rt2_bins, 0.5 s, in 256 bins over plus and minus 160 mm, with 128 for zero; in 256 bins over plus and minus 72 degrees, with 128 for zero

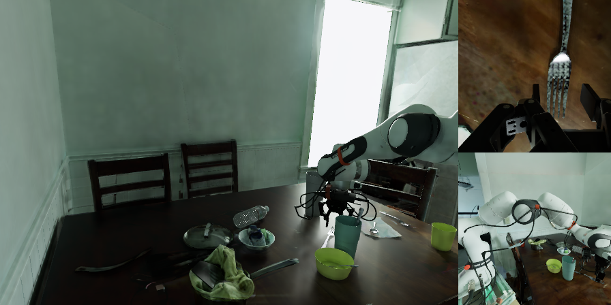R 549 506 30, -6 -1 -100, -15 99 0, 48. Camera -563 163 573, 75 62 -22, 64 -77 2

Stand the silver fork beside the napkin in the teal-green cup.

0 130 129 118 128 128 127 114
